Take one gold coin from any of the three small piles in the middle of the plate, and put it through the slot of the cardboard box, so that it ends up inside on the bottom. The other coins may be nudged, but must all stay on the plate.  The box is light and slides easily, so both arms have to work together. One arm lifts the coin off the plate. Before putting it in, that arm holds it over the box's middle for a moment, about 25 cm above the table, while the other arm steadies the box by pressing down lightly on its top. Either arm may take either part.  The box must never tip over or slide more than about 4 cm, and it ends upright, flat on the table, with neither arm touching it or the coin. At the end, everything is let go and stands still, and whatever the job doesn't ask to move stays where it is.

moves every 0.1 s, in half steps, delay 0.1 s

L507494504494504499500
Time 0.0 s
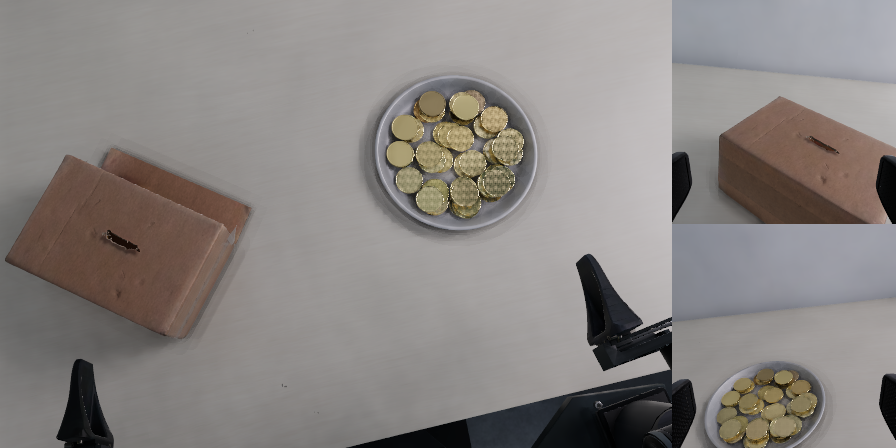C578 R565636273467517593594513531100 L435640240491525596598487512100

L513488509490508500500
L533488521473520501500
L549488532461530500500
L569496542451538502500
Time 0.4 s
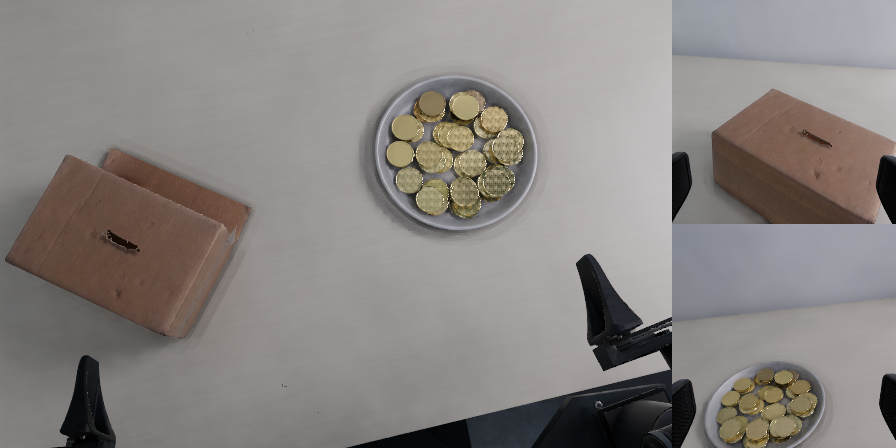C578 R565636273467517593594513531100 L437639242497534594599489507100

L578502548446542504500
L589510554445544508500
L594514559447544512500
L603520565450544517500
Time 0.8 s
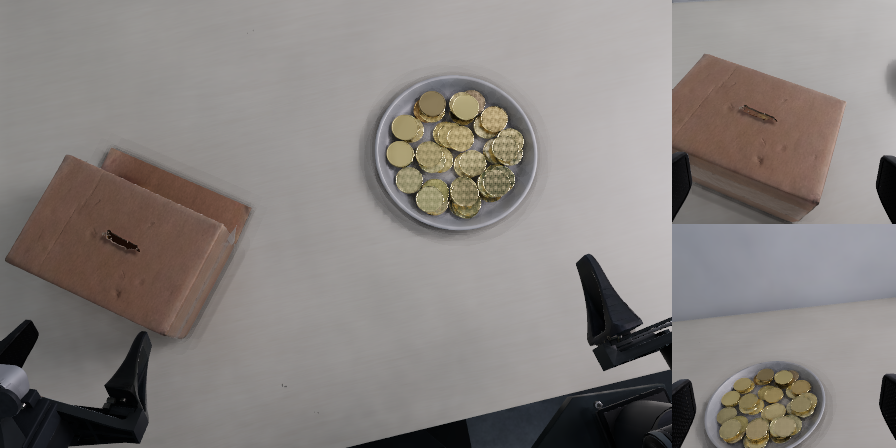C578 R565636273467517593594513531100 L447638250514558581599490490100

L608524570451544519500
L617530576455542520500
L623534579459542521500
L632538583466540520500
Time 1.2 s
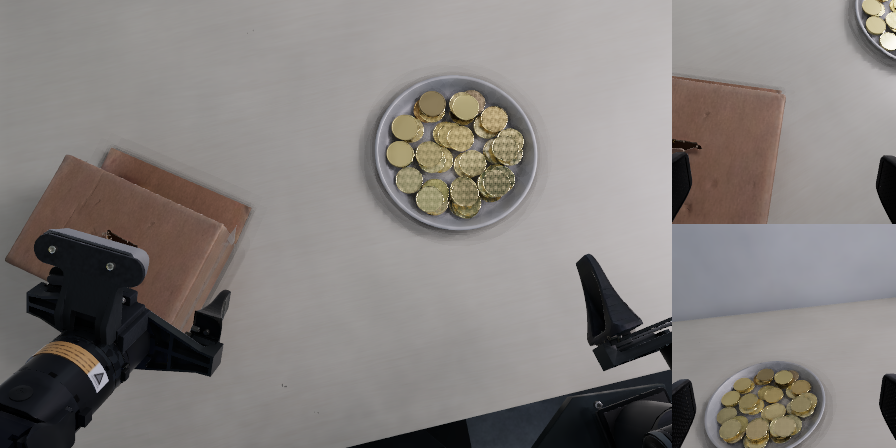C578 R565636273467517593594513531100 L467642264525581552594494465100

L638540586471538521500
L639544589478536518500
L638546586482534517500
L632548583487530514500
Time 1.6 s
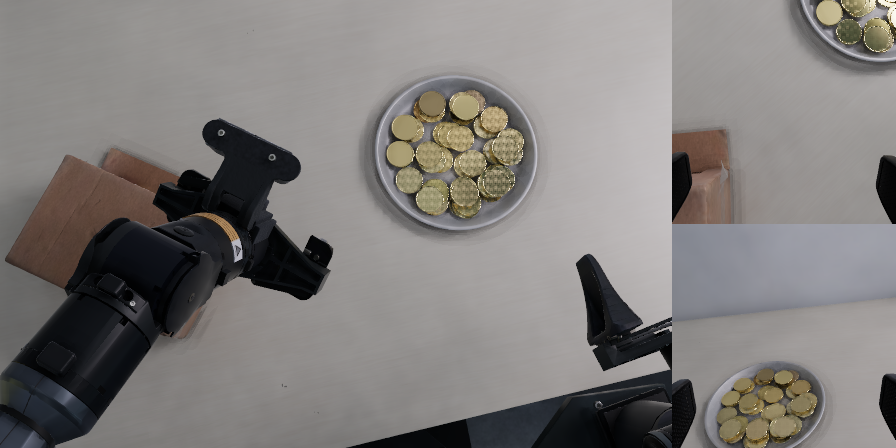C578 R565636273467517593594513531100 L490649280525591533585496448100

L629548580489528512500
L621550577494524509500
L616550572498522508500
L605550566501520506500
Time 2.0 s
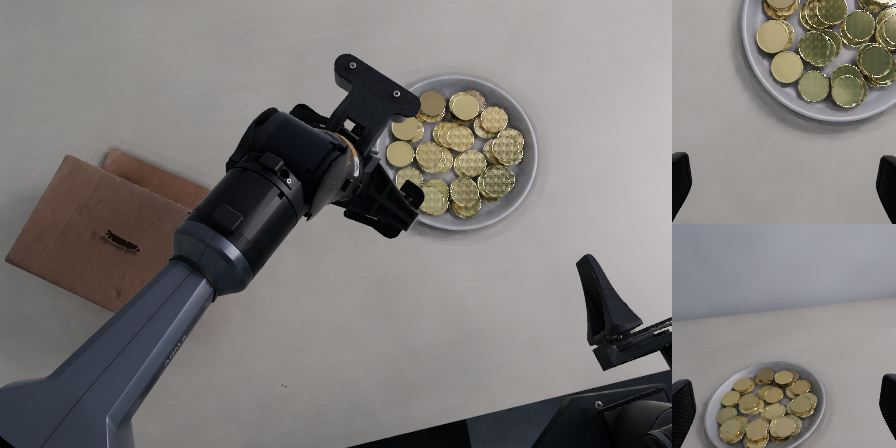C578 R565636273467517593594513531100 L512657295524594525577497436100

L598550560503518505500
L580548548504514503500
L566544537504512501500
L545536521502508502500
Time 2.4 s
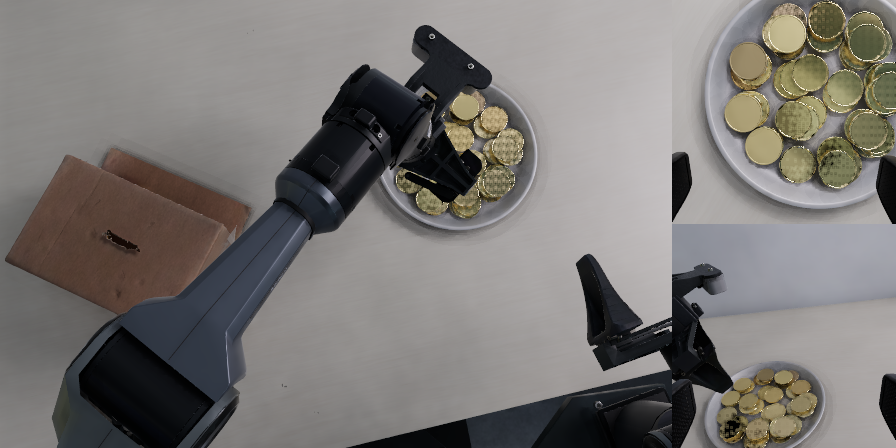C578 R565636273467517593594513531100 L527666306525594525571500430100

L529530510502506502500
L516518501
L509508498
L507502497
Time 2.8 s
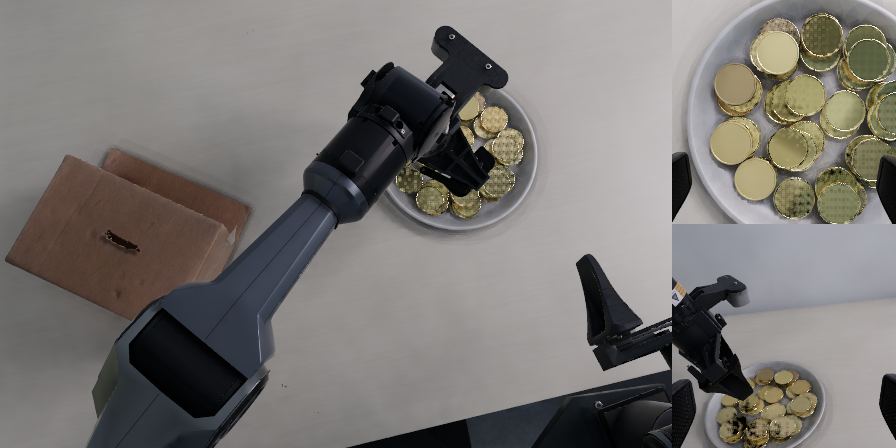C578 R565636273467517593594513531100 L531670308525594525570500428100

L507500497
L507500497
L507500497
L507500497
L504500499
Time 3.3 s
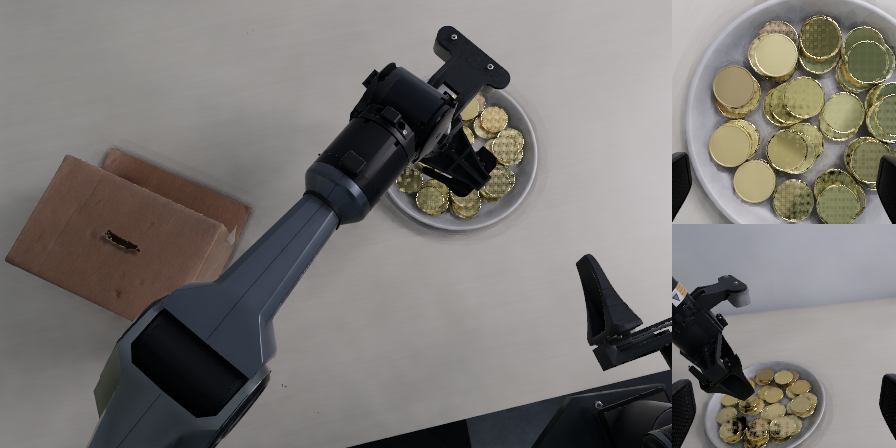C578 R565636273467517593594513531100 L531670308525593525569501428100

hold
hold
hold
hold
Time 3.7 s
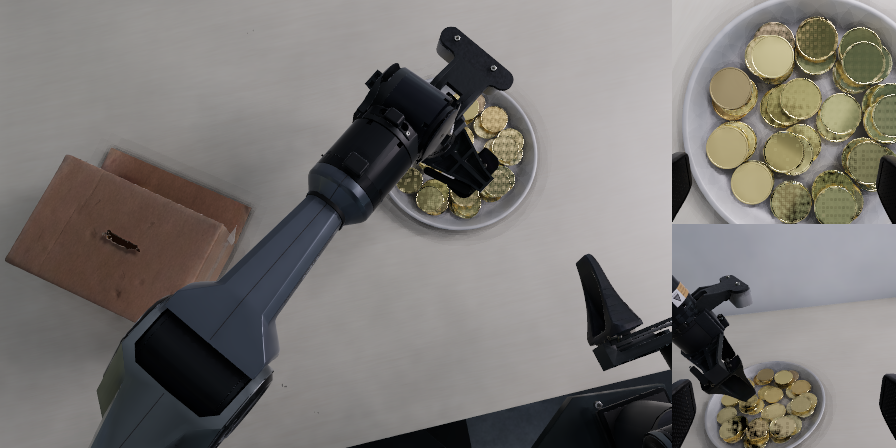C578 R565636273467517593594513531100 L532670308525594525569501427100

L500508500498500500460
L500514502498500502460
L502526502498500502460
L501536504498498502474
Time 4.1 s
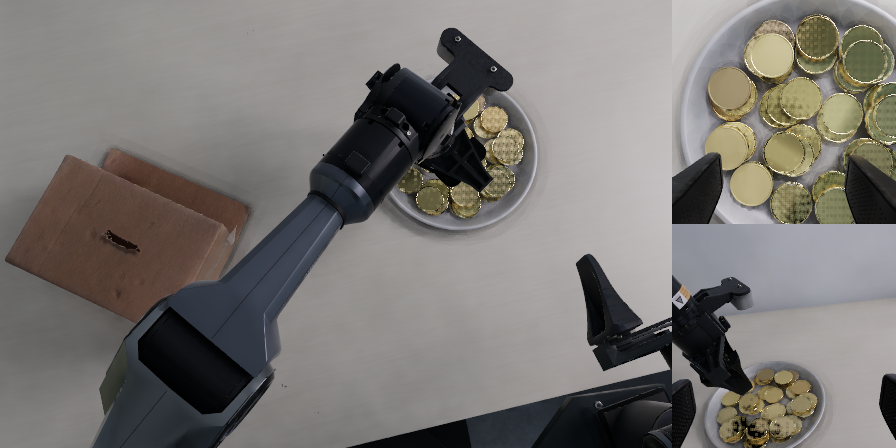C578 R565636273467517593594513531100 L532672308525594524569501427059

L503542505496498501487
L505542507
L505538507
L503532505
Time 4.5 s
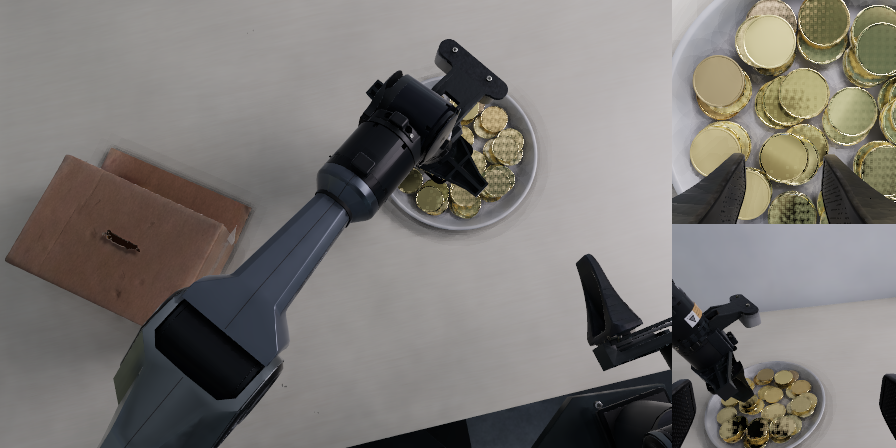C578 R565636273467517593594513531100 L532679308523595522569500427040

L503522507
L501518504
L502514502
L500510502
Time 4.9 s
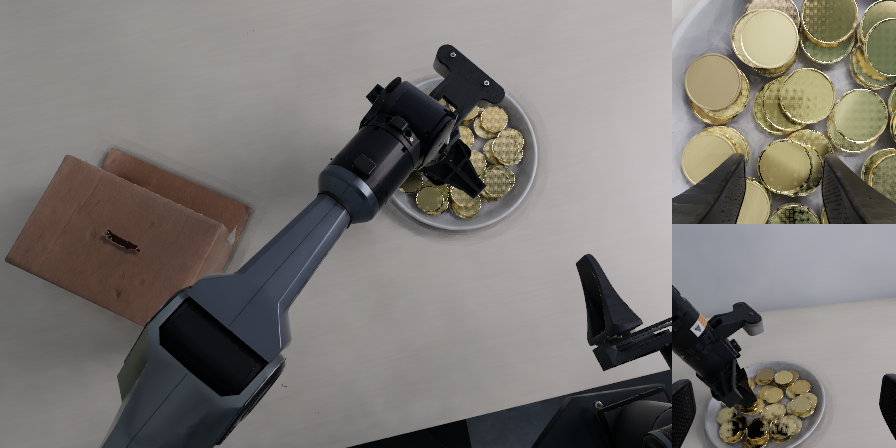C578 R565636273467517593594513531100 L532682308523595522569501427040

L500508502
L500506502
L500506502
L500506502
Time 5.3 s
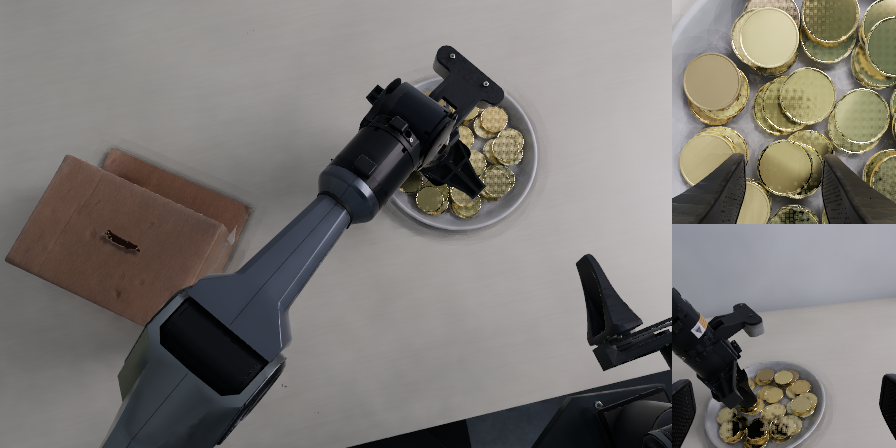C578 R565636273467517593594513531100 L532682309523595523569501427040

L500504502
hold
hold
hold
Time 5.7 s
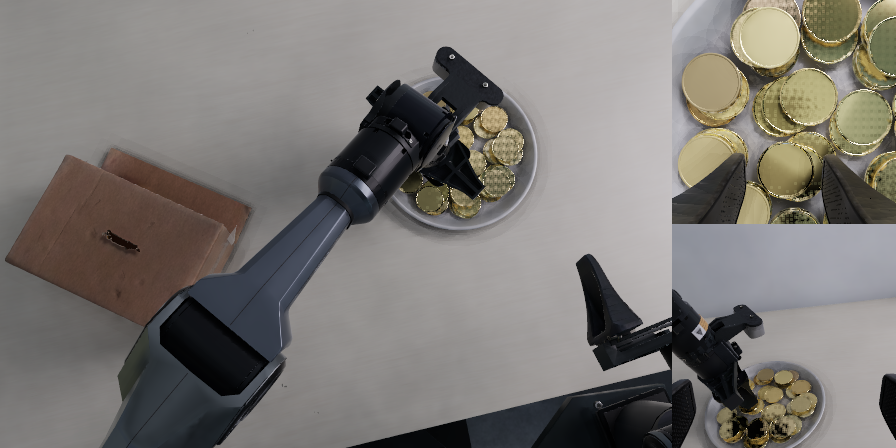C578 R565636273467517593594513531100 L532683309523595523569501428040

L500506500
L502512498
L502518498
L500520498
L500516498
L500508498
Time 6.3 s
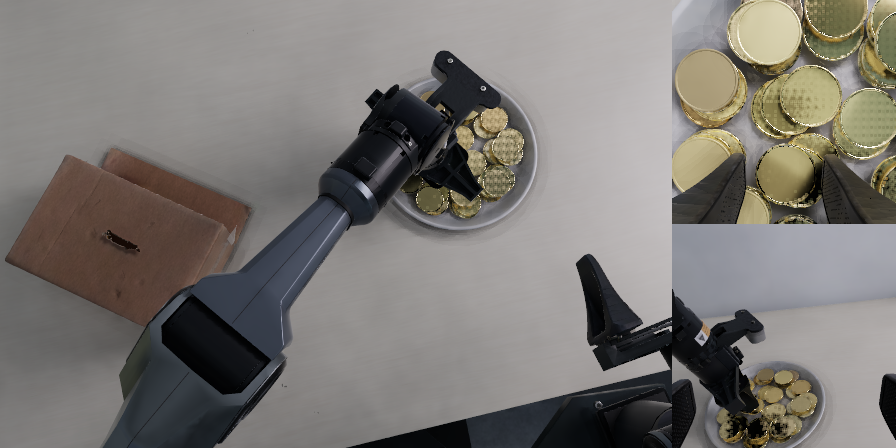C578 R565636273467517593594513531100 L532685309523595523569501428040

hold
hold
hold
hold
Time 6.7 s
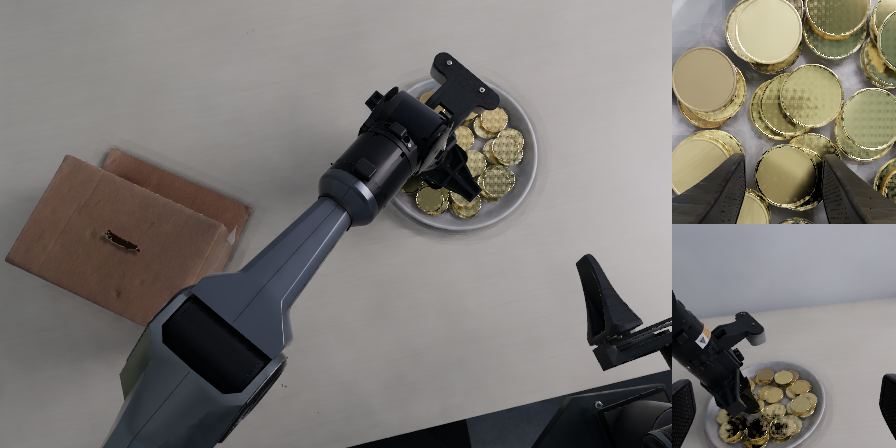C578 R565636273467517593594513531100 L532686309523594523569501428040

L500500498500500502489
L500500498500500502489
L500500498500500502494
hold
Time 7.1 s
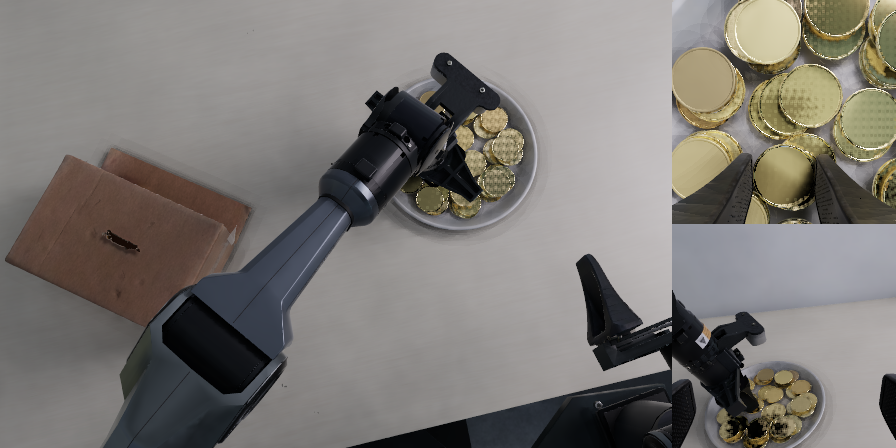C578 R565636273467517593594513531100 L532686309523594523569500428033

hold
hold
L500500500500500500507
hold
L500492498
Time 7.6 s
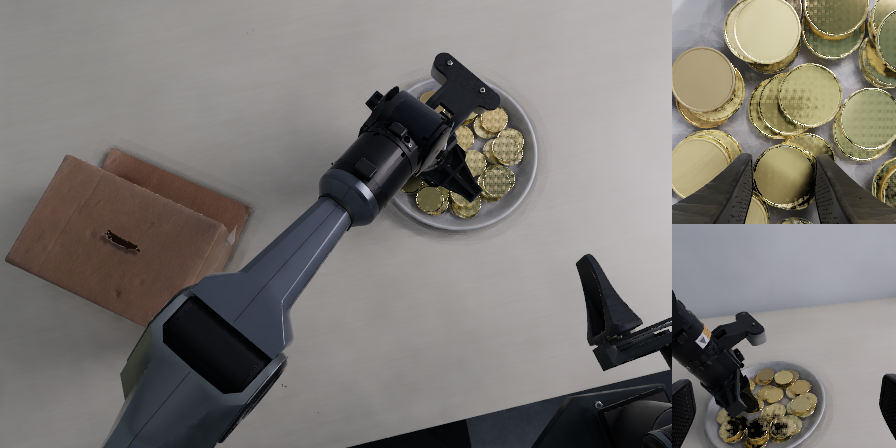C578 R565636273467517593594513531100 L532686309523595523569500428033

L500484500
L500466500
L500450500
L504434503505500495500
L503424505507500493500
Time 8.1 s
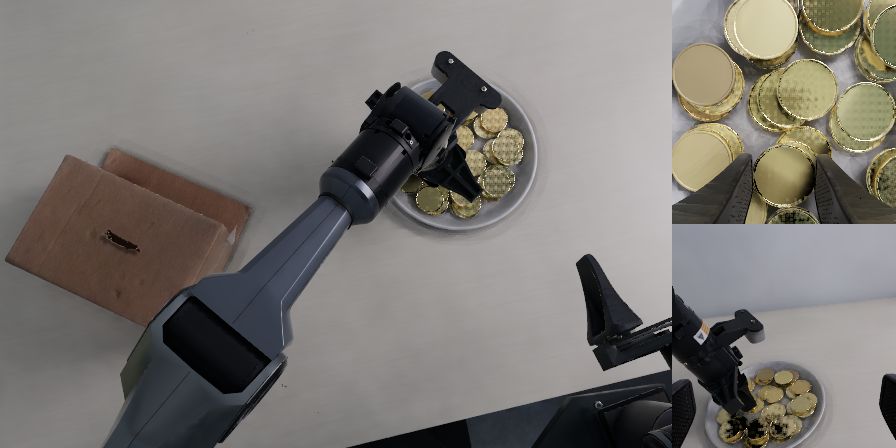C578 R565636273467517593594513531100 L532684308522595521569500427033

L505424507510500490500
L501432504510500492500
L500450502507500493500
L501462504507498493500
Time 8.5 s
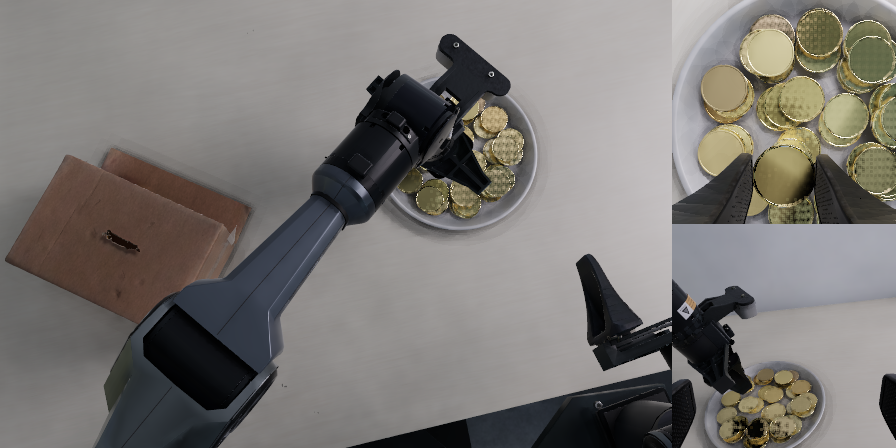C578 R565636273467517593594513531100 L532674308525594525569501427033

L503474507507498495500
L503480507505500495500
L503484507505500497500
L503484507505500497500
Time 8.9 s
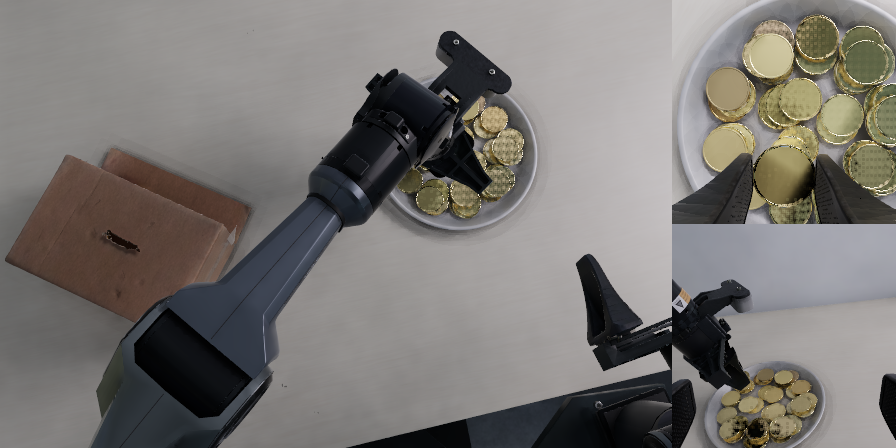C578 R565636273467517593594513531100 L532672308526593525569501427033

L503484507505500497500
L503482507505500495500
L503484507
L503488507
L501496504
hold
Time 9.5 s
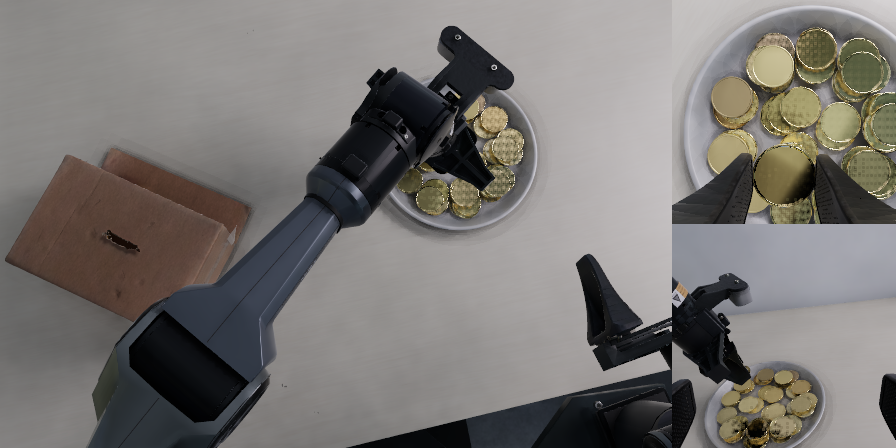C578 R565636273467517593594513531100 L532670309527592528569501428033

hold
R490502500492496500460 L484484497500496502500
R480504500485490501460 L473468491498494502500
R453506501469480502460 L433444477495484503500
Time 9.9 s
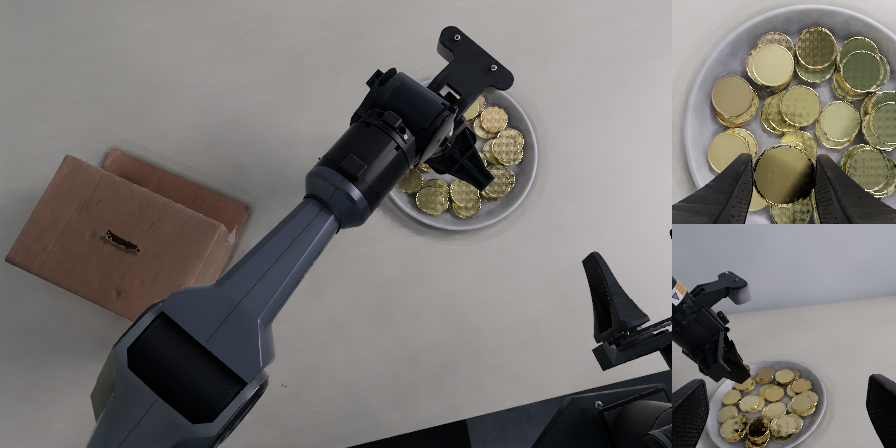C578 R564637273466519592594514532075 L532669308527592527569501428033

R432504503457472502460 L397428465493474507500
R411506505449470502460 L363422459492462509500
R401508505444470503464 L350420456492458509500
R389510505442472503480 L341426450495454507500
